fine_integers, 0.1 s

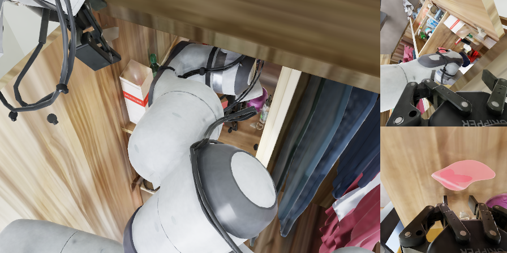R 503 8 12, -5 -12 -99, 95 -30 -1, 46. L 282 220 468, 45 -18 -88, 82 47 32, 88. Camera -105 6 835, 56 13 -82, 22 -98 0
50268,823,1183,24727,18231,-1673,4579,28247,21995,46820,13998,22468,1205,8806

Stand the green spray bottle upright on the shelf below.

50321,1948,1003,24746,18264,-1616,4535,28248,21996,46813,13999,22468,1208,8837
